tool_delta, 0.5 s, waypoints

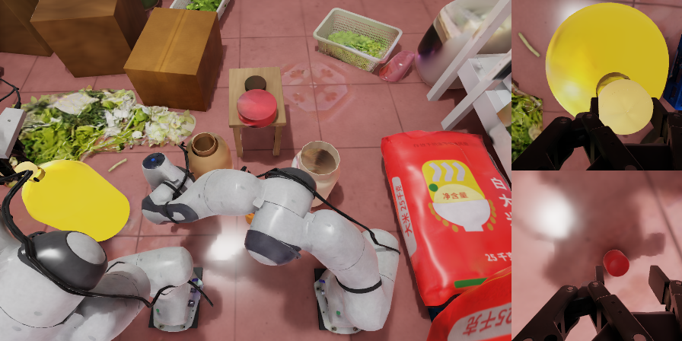R -343 1042 357, -6 99 -12, -50 -13 -85, 50. L -672 676 354, 2 100 -1, 9 -2 -100, 53. Camera 1107, -2 89 46, 100 2 0

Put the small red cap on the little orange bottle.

R496497546499499500501 L502496513501498498460
